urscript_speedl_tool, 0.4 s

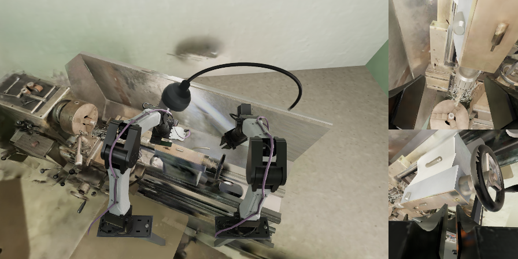R 136 897 450, -21 96 18, 49 26 -83, 11. L -172 939 528, 7 99 13, -23 14 -96, 83. Camera 925, 0 86 51, 100 0 0

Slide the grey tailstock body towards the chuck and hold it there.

speedl(in_tool([0.008, -0.034, 0.013, 0.06, -0.08, -0.20]), a=5) # right
rq_move(225) # right
speedl(in_tool([0.000, 0.006, 0.005, -0.04, -0.01, 0.01]), a=5) # left
rq_move(9) # left
